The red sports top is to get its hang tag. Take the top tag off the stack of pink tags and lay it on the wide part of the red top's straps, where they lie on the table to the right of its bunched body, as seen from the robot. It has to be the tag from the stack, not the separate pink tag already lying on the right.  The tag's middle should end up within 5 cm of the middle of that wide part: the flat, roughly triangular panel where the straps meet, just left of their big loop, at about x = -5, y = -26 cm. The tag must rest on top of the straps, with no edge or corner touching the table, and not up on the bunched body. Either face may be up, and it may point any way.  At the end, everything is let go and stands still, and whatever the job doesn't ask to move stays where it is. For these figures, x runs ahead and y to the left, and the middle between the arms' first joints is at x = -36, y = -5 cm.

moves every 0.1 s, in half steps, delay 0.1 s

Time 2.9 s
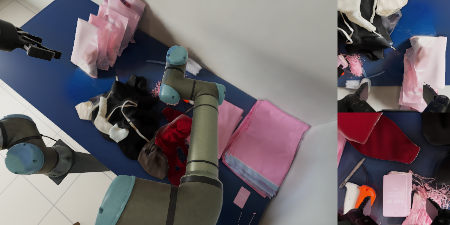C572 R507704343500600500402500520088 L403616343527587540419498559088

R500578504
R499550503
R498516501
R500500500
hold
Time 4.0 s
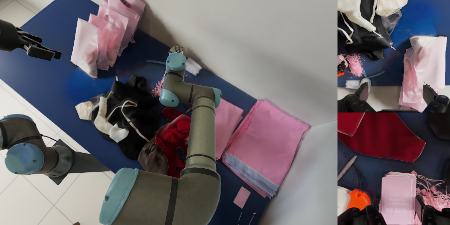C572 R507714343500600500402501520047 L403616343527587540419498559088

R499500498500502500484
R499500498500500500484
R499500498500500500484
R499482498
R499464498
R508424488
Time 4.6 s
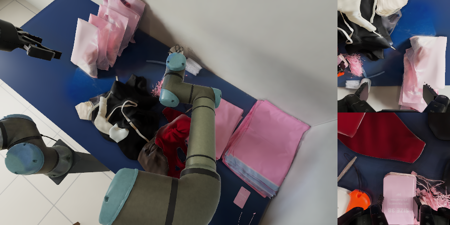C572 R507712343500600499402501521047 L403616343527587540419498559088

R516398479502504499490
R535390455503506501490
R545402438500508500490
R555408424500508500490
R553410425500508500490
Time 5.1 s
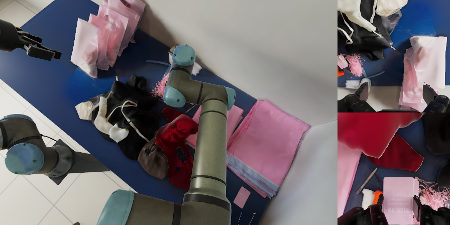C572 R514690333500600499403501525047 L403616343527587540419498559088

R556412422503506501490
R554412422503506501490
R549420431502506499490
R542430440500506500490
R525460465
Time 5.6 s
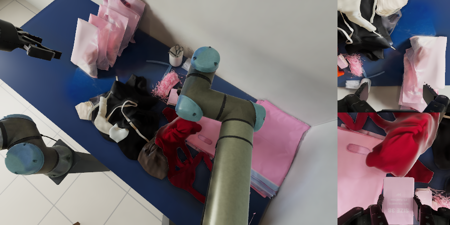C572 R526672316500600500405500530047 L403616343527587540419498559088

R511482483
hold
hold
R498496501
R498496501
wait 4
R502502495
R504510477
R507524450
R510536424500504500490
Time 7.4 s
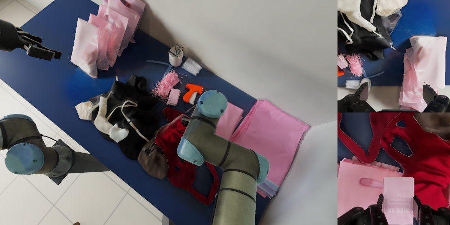C572 R528685282500600500406500534047 L403616343527587540419498559088

R476582343
R469582347500506500490
R464578357
R464570373500504500490
R467562393
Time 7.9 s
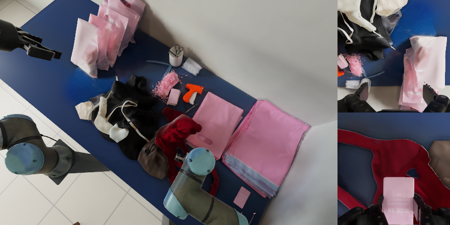C572 R521703248500600501407500537047 L403616343527587540419498559088

R472548419500504500490
R482530451
R492512479
R500504494
hold
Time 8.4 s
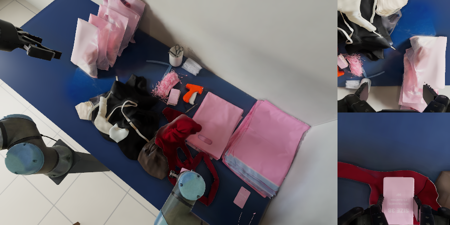C572 R517710237500600501408500538047 L403616343527587540419498559088

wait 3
R501512502
R501534504
R501542504
R500528500
R500510500
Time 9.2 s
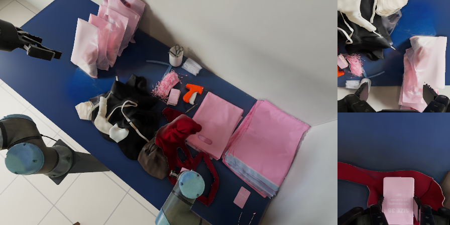C572 R517715238500600501408500538047 L403616343527587540419498559088

hold
hold
hold
hold
R499500498498500501515
R499498498498500501515
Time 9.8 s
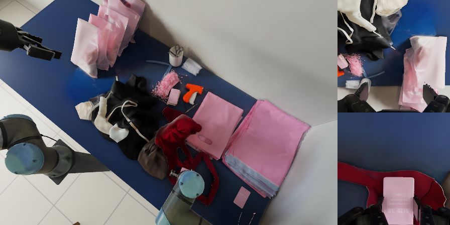C572 R517715238500600500408500538047 L403616343527587540419498559088

R500496500500500500520
R501496502500500500513
R501478502500500500519
R500462500500500500514
R500428500501500497521
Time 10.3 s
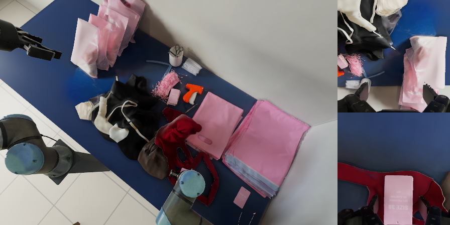C572 R517712238500600500408500538079 L403616343527587540419498559088

R500406500500500500508
R501394502500500500507
R501400502
R501424502
R500444500
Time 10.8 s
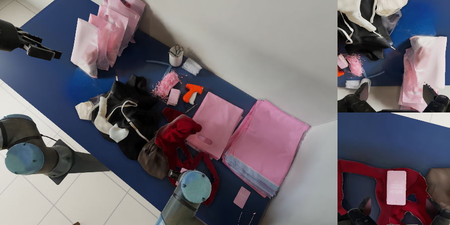C572 R517690238500600500408500538088 L403616343527587540419498559088

R500474500
R500488500
hold
hold
hold
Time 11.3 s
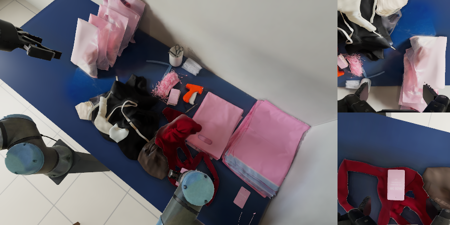C572 R517688238500600500408500538088 L403616343527587540419498559088

hold
hold
hold
hold
hold
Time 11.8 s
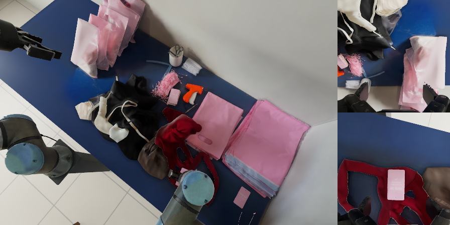C572 R517688238500600500408500538088 L403616343527587540419498559088

hold
hold
hold
hold
hold
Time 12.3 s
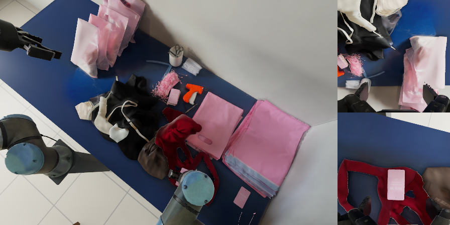C572 R517688238500600500408500538088 L403616343527587540419498559088

done
